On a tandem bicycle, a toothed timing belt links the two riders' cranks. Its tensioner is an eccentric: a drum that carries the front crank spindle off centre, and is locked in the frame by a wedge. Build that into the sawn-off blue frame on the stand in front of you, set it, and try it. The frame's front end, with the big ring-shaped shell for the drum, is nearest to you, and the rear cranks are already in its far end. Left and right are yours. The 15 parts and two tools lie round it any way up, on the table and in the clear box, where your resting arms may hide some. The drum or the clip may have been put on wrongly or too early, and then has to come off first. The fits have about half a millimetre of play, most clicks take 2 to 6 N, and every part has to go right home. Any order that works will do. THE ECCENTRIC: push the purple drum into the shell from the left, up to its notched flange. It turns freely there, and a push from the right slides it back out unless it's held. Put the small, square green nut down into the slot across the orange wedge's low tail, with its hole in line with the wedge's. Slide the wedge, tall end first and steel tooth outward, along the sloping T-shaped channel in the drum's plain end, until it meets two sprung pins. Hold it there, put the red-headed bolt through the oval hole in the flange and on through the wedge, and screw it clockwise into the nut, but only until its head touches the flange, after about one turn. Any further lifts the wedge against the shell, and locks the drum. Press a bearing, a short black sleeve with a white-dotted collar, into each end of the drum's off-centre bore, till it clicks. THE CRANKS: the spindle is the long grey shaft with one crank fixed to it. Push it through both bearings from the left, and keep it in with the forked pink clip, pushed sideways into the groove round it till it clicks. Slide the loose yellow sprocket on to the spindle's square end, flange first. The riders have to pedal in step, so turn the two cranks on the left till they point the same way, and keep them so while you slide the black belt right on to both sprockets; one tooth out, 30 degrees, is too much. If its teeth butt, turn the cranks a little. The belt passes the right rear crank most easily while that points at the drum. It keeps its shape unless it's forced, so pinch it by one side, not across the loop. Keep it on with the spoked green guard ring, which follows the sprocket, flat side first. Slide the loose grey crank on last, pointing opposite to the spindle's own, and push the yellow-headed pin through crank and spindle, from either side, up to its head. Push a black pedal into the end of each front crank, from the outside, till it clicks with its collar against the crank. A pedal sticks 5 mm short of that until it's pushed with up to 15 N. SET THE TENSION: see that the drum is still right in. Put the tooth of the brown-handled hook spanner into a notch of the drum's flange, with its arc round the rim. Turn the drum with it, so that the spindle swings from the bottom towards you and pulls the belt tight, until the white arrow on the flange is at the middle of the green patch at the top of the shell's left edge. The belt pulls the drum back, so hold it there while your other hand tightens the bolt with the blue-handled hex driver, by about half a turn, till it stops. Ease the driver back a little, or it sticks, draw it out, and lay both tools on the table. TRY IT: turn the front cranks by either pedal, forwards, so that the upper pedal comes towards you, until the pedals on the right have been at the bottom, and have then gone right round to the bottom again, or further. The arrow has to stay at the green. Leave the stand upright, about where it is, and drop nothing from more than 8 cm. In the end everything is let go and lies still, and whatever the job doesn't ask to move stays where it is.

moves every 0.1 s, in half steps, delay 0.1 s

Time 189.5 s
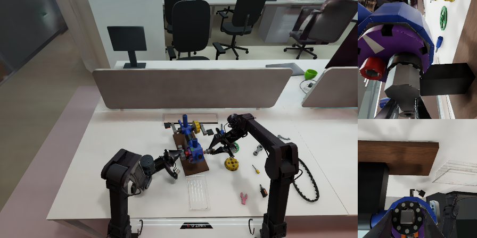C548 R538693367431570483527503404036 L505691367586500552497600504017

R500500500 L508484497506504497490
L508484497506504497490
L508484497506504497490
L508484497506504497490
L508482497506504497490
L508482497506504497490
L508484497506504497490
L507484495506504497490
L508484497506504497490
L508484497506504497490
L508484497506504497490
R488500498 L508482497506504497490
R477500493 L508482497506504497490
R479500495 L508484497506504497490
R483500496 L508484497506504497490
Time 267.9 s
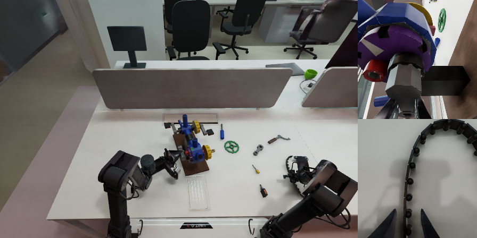C548 R647721348501587550600501497028 L505692367585504553499600495017

R500504502 L506496497
L504496497
R500500500502500498473 L504496497
R500500500502500498473 L506496497
R502498502500500500485 L506496497
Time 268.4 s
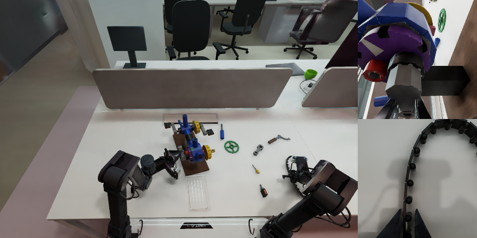C548 R647722348501587550600500496012 L505692367585504553499600495017

R502496502500500500492 L506496497
R502496502500500500492 L504496497
R500498500500500500492 L504496497
L506496497
L506496497
L504494497
L504496497
L506496497
L506496497
L504496497
L506494497
L506496497
L504496497
L506496497
L506496497
L506496497
R500474500 L506496497
R500446500 L506496497
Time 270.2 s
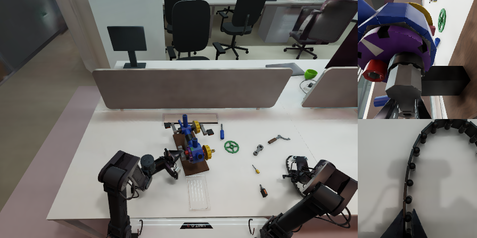C548 R647721348501587550600501496009 L505692367585504553499600495017

R490444512505498505492 L506496497
R477460522506496513492 L506496497
R466476545513498522492 L506496497
R465478566520500525492 L506496497
R473486561520502523492 L506496497
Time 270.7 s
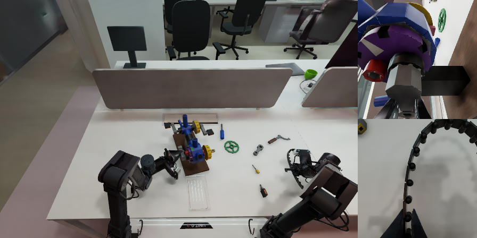C548 R644710354496584554600507497009 L505692367585504553499600495017

R477482564521504521492 L506496497
R478478570524506523492 L506496497
R476476570524506523492 L506496497
R474472571522506525492 L506496497
R472468573522504525492 L506496497
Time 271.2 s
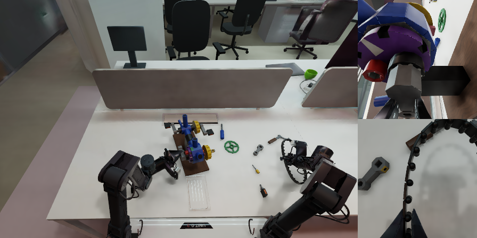C548 R639706368486573566597523495009 L505692367585504553499600495017

R473470567522504523492 L506496497
R469468565520502525492 L506496497
R465464566520502527492 L506496497
R465464562520500527492 L506496497
R460462558518498528492 L506496497
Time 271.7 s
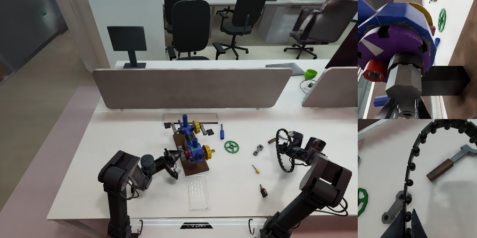C548 R632700383476560576591541496009 L505692367585504553499600495017

R458460559517496530492 L504496497
R458462555516496528492 L506496497
R455460549516494528492 L506496497
R450458548515492530492 L506496497
R452460545514492528492 L506496497
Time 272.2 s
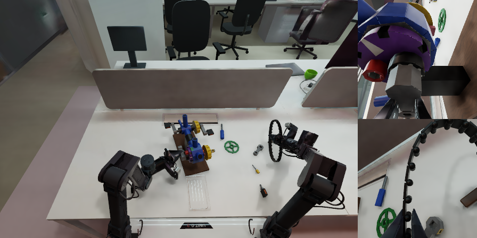C548 R623692395464546581580560502009 L505692367585504553499600495017

R448460542512490529492 L504496497
R443458539511488531492 L506496497
R446460534510488527492 L506496497
R444460529508486527492 L506496497
R439460527506484529492 L506496497
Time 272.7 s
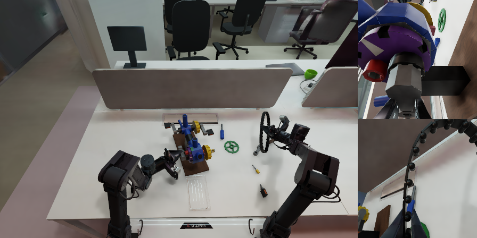C548 R611684404450531581565575511009 L505692367585504553499600495017

R443464523506484525492 L506496497
R440464519506482525492 L506496497
R436462518504480528492 L506496497
R441468513503482524492 L506496497
R438468507501480522492 L506496497
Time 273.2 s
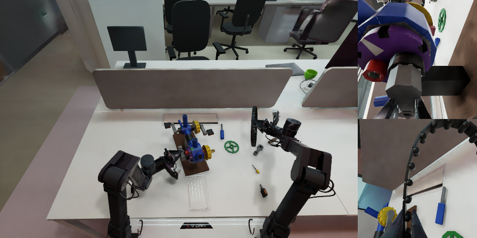C548 R597677409436518575546587519009 L505692367585504553499600495017

R434468506500478524492 L506496497
R444474504499480520492 L504496497
R441476499497478521492 L504496497
R435476495495476523492 L506496497
R447480496496480517492 L506496497
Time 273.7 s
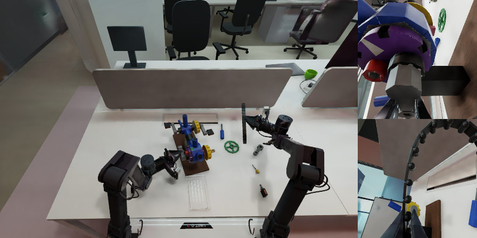C548 R584671410423507564527594522009 L505692367585504553499600495017

R440484489494476517492 L506496497
R435486483493472519492 L506496497
R452492487494478515492 L506496497
R446498480492476513492 L504496497
R440500475490474514492 L504496497
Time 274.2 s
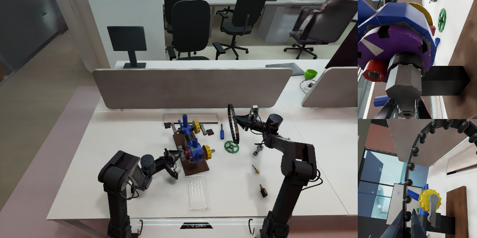C548 R570669407412500548510598518009 L505692367585504553499600495017

R455502480491480509492 L506496497
R455516470489476508492 L506496497
R457528466485476508492 L506496497
R468528472487482508492 L506496497
R472528474491486505492 L506496497
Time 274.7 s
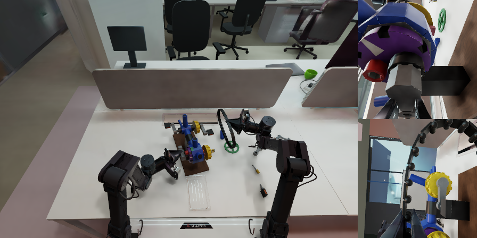C548 R559672401405496532499600509009 L505692367585504553499600495017

R484530476494492503492 L506496497
R487534478492494501492 L506496497
R489524483494494501492 L506496497
R484512490 L506496497
R481506493 L506496497
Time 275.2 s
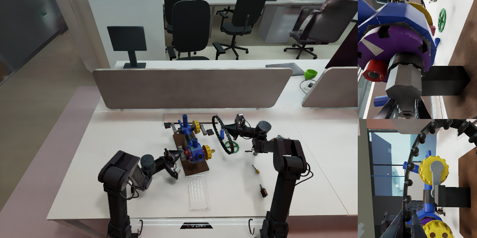C548 R555677396403496525497600502009 L505692367585504553499600495017

R479504495 L506496497
R483502496 L506496497
R486498498 L504496497
R486496498 L506496497
R486498498 L506496497
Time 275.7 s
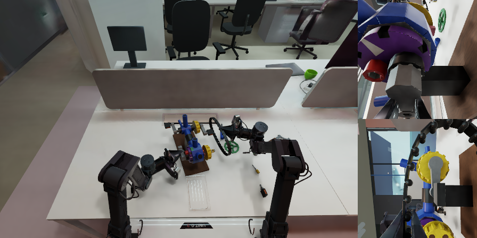C548 R551678394403496524496600501009 L505692367585504553499600495017

R490498499 L506496497
R494498499 L504496497
R498498500 L506496497
L506496497
L506496497
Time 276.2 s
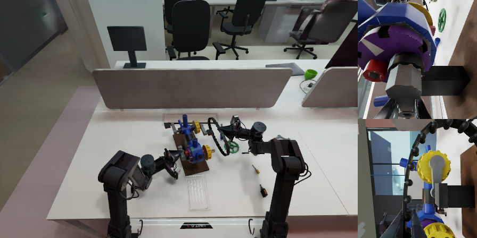C548 R549678394403496524496600501009 L505692367585504553499600495017

L506496497
L506496497
L506496497
L506496497
L506496497
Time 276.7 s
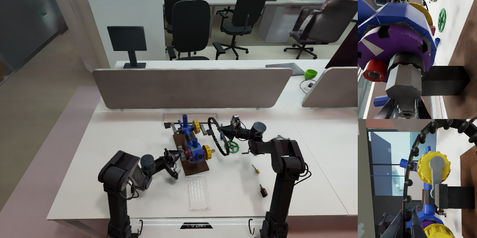C548 R549678394403496525497600502009 L505692367585504553499600495017

L506496497
L506496497
L504496497
L506496497
R485500496502502500492 L506496497
R471500492 L504496497
R458500490 L504496497
R456502490 L506496497
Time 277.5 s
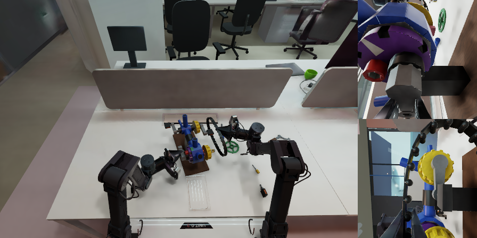C548 R546677393403496525497600504009 L505692367585504553499600495017

R460504492 L506496497
R467504493 L506496497
R473504494 L506496497
R485502496 L504496497
R488502498 L506496497
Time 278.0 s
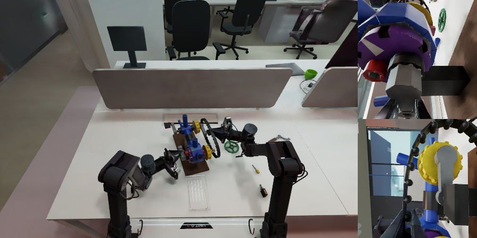C548 R537678391403496526497600504009 L505692367585504553499600495017

R488502498 L506496497
R485504496 L506496497
R485502494 L506496497
R485502496 L506496497
R485502496 L506496497
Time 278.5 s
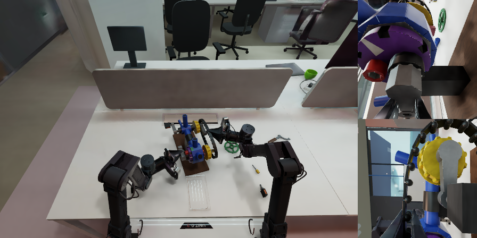C548 R534678390403496526497600504009 L505692367585504553499600495017

R492504499 L506496497
L506496497
L506496497
L506496497
L506496497
L506496497
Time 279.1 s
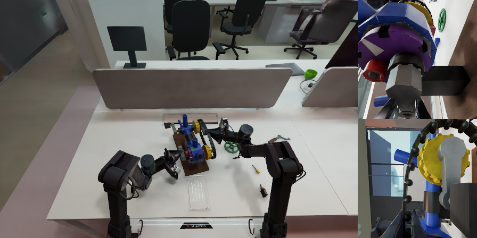C548 R532678390403496526497600504009 L505691367585504553499600495017

L506496497
L506496497
L506496497
L506496497
L506496497
L506496497
L504496497
R493500497 L506496497
R485500496 L506496497
R479500493498500502492 L506496497
R479500493 L506496497
R483500492 L506496497
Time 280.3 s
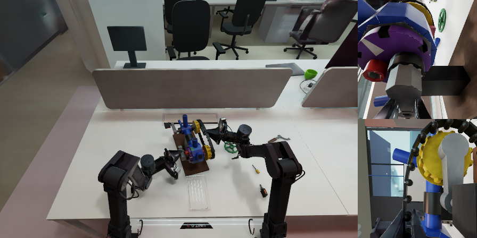C548 R530678389403496526497600503009 L505691367585504553499600495017

R483502492498498500492 L506496497
R481502493 L506496497
R476502489 L506496497
R474500486 L506496497
R478500487498496500492 L506496497
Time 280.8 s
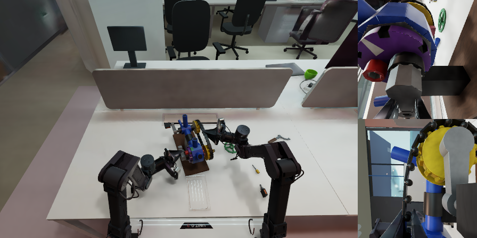C548 R527678388403496526497600503009 L505691367585504553499600495017

R491500493 L506496497
R493500493 L504496497
R493500493 L506496497
R493500493 L506496497
R493500493 L506496497
R493500493 L506496497
R493500493 L506496497
R493500493 L506496497
R495500493 L506496497
R495500493 L504496497
R495500495 L506496497
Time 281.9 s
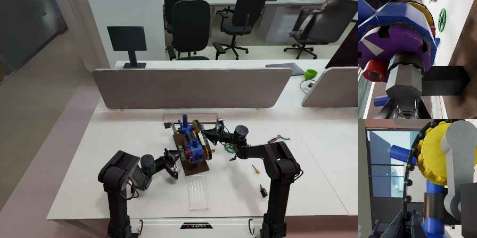C548 R526678388404496526497600502009 L505691367585504553499600495017

R495500495 L506496497
R495500495 L504496497
R495500495 L506496497
R497500494 L506496497
R497500494 L506496497
R497500494 L504496497
R497500494 L504496497
R497500494 L506496497
R497500494 L506496497
R497500494 L506496497
R497500496 L506496497
R497500496 L506496497
R497500496500496500514 L506496497
R497500496500496500511 L506496497
R500500498500498500508 L506496497
R523500531502516502500 L506496497
R525500535502518502500 L506496497
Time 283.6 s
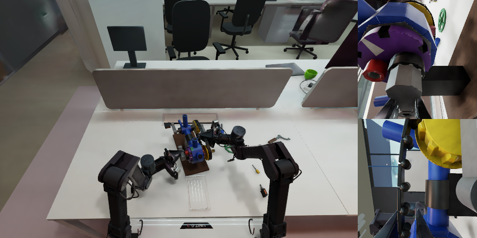C548 R523678383402496517496600501019 L505691367585504553499600495017

R515500522502512500500 L506496497
R519502505 L506496497
R530504500 L506496497
R532502495 L506496497
R527496492 L506496497
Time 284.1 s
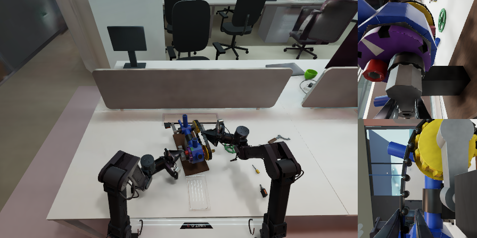C548 R528679387403497525497600501019 L505691367585504553499600495017

R521496491502500500500 L506496497
R519496491 L506496497
R517498493 L506496497
R517498491 L506496497
R517496491 L506496497
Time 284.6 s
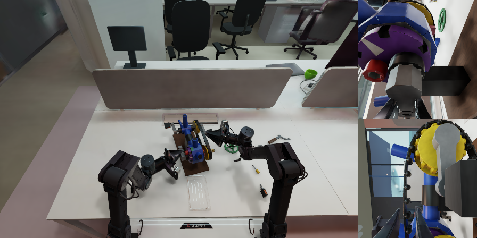C548 R533679386403497526497600501019 L505691367585504553499600495017

R515496494 L506496497
R509496495 L506496497
R505498495 L506496497
R501496496 L506496497
R501496496 L506496497
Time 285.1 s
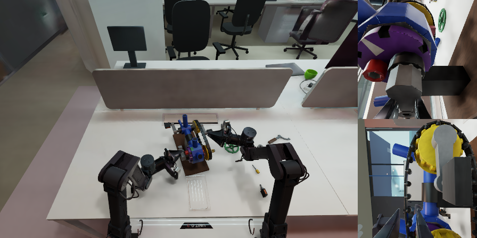C548 R535679386403497526497600501019 L505691367585504553499600495017

R501496496 L506496497
R501498496 L506496497
L506496497
L506496497
L506496497
L506496497
L506496497
L506496497
L506496497
R517492493506502497527 L506496497
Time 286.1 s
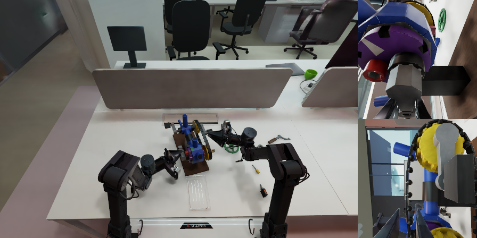C548 R535678385403496525497600502019 L505691367585504553499600495017

R534484485512502496527 L506496497
R548470483519508491516 L506496497
R552464482525512488500 L506496497
R546470499522520483500 L506496497
R541482514513528482500 L506496497
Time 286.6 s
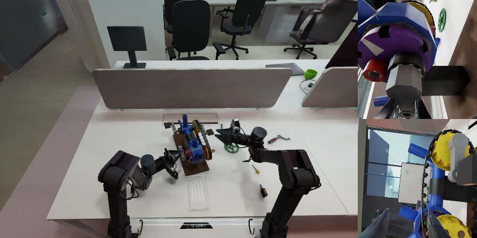C548 R545671382405498531502599515045 L505691367585504553499600495017

R531506534501534480500 L506496497
R525520545495538479500 L506496497
R519534550488536475500 L506496497
R515536548486534476500 L506496497
R515542544484530474500 L506496497
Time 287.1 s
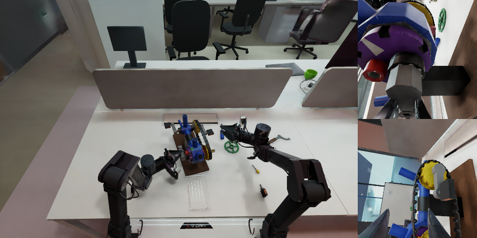C548 R551672389417513554522597511045 L505691367585504553499600495017

R514546540482530472500 L506496497
R513550534481528470500 L506496497
R515554530481526468500 L506496497
R518556524481524468500 L506496497
R519558517479522467500 L506496497
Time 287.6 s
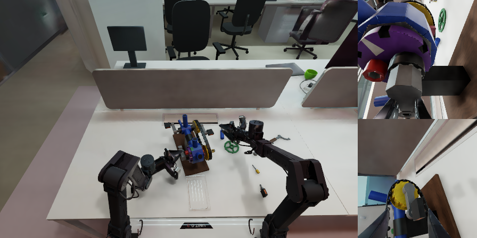C548 R554682397435536567542590492045 L505691367585504553499600495017

R520558511479520465500 L506496497
R521556507480518462500 L506496497
R524554500480516462500 L506496497
R526550496480514462500 L506496497
R527546490480512460500 L506496497
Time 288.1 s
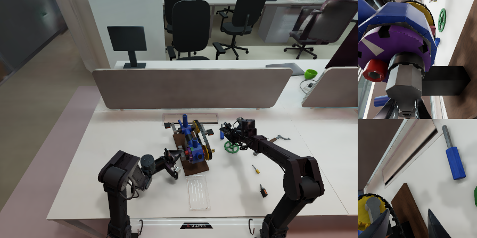C548 R559693399458560568561574472045 L505691367585504553499600495017

R529544488480512460500 L506496497
R530542481478510459500 L506496497
R531538479478510459500 L506496497
R533534475478510459500 L506496497
R533532475480508459500 L506496497
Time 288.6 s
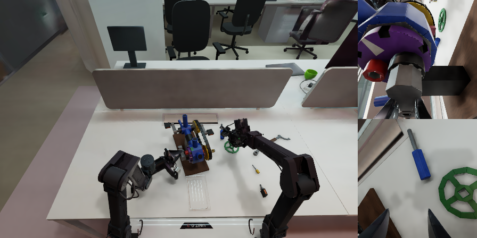C548 R565700396482578560576549458045 L505691367585504553499600495017

R534528473480508459500 L506496497
R534524471480508459500 L506496497
R534518471479510457500 L506496497
R532518471479510457500 L506496497
R527520476482512462500 L506496497
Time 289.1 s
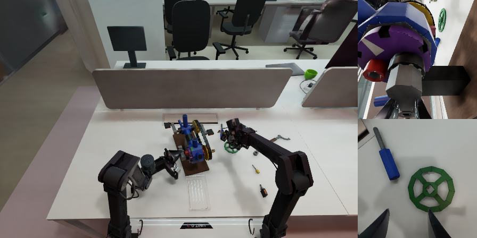C548 R571704391511586549584519449045 L505691367585504553499600495017

R521522481487516470500 L506496497
R519522491491512481500 L506496497
R516520498496506488500 L506496497
R515516504497504492500 L506496497
R513516506499502494500 L504496497
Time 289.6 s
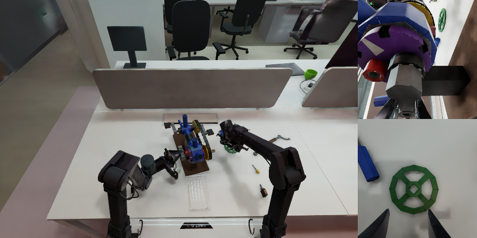C548 R574708389526587542582503443045 L505691367585504553499600495017

R511518504497502494500 L506496497
R511516506 L506496497
R510516503497502494500 L506496497
R508510501 L506496497
R506506499 L506496497
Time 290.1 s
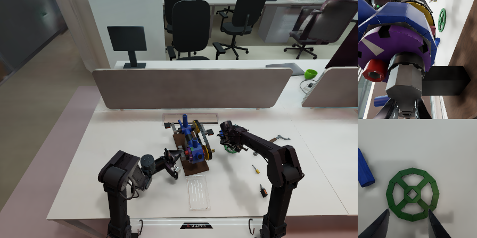C548 R575711390527587542581503442045 L505691367585504553499600495017

R506504497 L506496497
R506504497 L506496497
R508506497 L506496497
R508506497 L506496497
R506504497 L506496497
R504502497 L506496497
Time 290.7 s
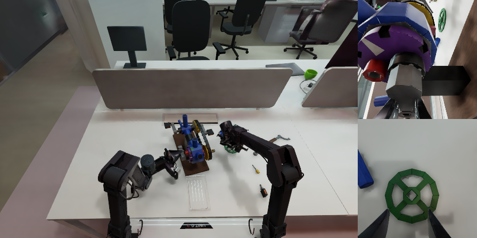C548 R576711390528586542581502441045 L505691367585504553499600495017

L506496497
L506496497
L506496497
L506496497
L506496497
R503514508 L504496497
R508526513 L506496497
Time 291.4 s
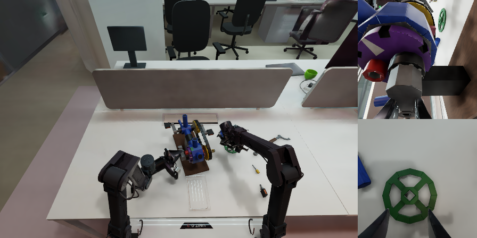C548 R576712390529586541581500442045 L505691367585504553499600495017

R511532517 L506496497
R508522513 L506496497
R503520510 L506496497
R501518508 L506496497
R503518508 L506496497
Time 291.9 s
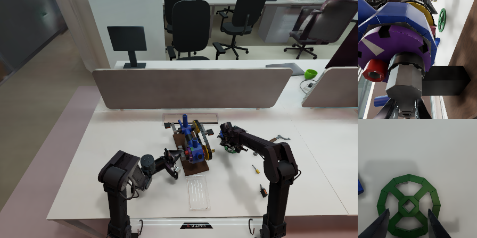C548 R578717393530586541581500441045 L505691367585504553499600495017

R503516508 L506496497
R503516508 L506496497
R503518508 L506496497
R501514506 L506496497
R498508502 L506496497
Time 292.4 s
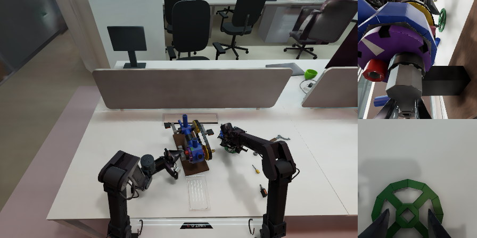C548 R579720394530586541581499441045 L505691367585504553499600495017

R496504501 L506496497
R496504501500498502460 L506496497
R496504501500498502460 L506496497
R498504500500498502469 L506496497
R498504498500498502474 L506496497
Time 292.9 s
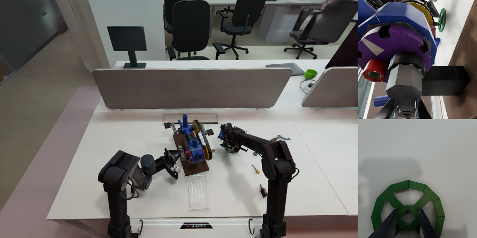C548 R579721395530586541581500442027 L505691367585503553499600495017

R498504498500498502474 L506496497
R498504498498500502474 L506496497
R498504498 L504496497
R498504498 L506496497
R498502498 L506496497
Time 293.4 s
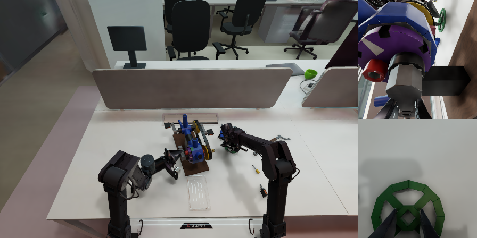C548 R579721395530586542582500442027 L505691367585503553499600495017

L506496497
L506496497
L506496497
L506496497
L506496497
L506496497
L506496497
L506496497
L506496497
L506496497
R500474498 L506496497
R500448498 L506496497
R495430497499492506490 L506496497
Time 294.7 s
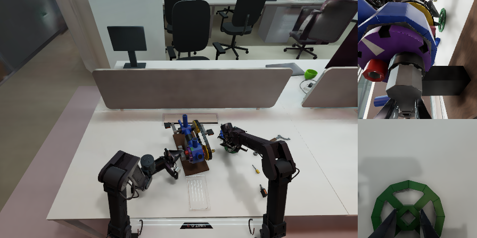C548 R579720394529587540582499442027 L505691367585503553499600495017

R494418503501484510490 L506496497
R492430499498476516490 L506496497
R491446493495472521490 L506496497
R488460486492472527490 L506496497
R485464482492474529490 L506496497
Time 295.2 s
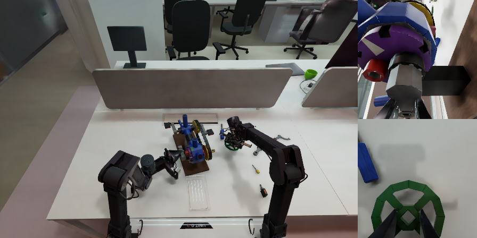C548 R576709391510593536588508453027 L505691367585503553499600495017

R485472478492476531490 L506496497
R488476475491480534490 L506496497
R490482471489486536490 L506496497
R491486467487490536490 L506496497
R491488467489494538490 L506496497
